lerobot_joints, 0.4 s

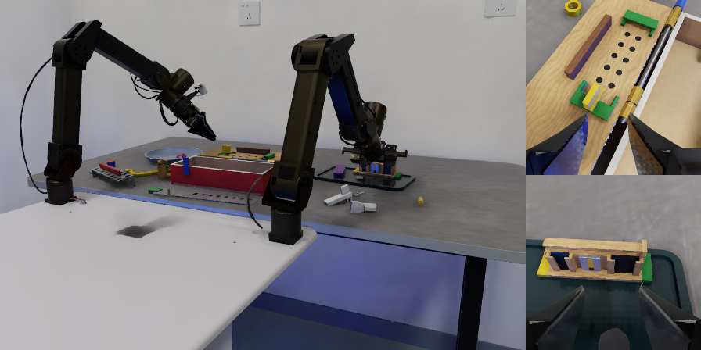R joints -12 108 54 23 -8 -5, 495 -387 58, 84 -4 -54, -5 -100 0, 45. L joints -18 99 70 -24 29 35, 388 91 121, 33 -62 -72, -88 -47 0, 33. Camera -817 -631 371, 88 40 -26, 41 -91 -1
{"right_j1.pos": -11.6, "right_j2.pos": 108.3, "right_j3.pos": 54.3, "right_j4.pos": 23.3, "right_j5.pos": -8.5, "right_j6.pos": -5.2, "right_grip.pos": 53, "left_j1.pos": -17.7, "left_j2.pos": 98.9, "left_j3.pos": 69.5, "left_j4.pos": -23.9, "left_j5.pos": 28.6, "left_j6.pos": 34.7, "left_grip.pos": 39}

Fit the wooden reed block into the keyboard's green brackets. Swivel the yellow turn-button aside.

{"right_j1.pos": -11.9, "right_j2.pos": 109.4, "right_j3.pos": 54.1, "right_j4.pos": 27.3, "right_j5.pos": -5.7, "right_j6.pos": -2.5, "right_grip.pos": 54, "left_j1.pos": -16.5, "left_j2.pos": 98.3, "left_j3.pos": 69.0, "left_j4.pos": -23.6, "left_j5.pos": 28.8, "left_j6.pos": 34.6, "left_grip.pos": 39}
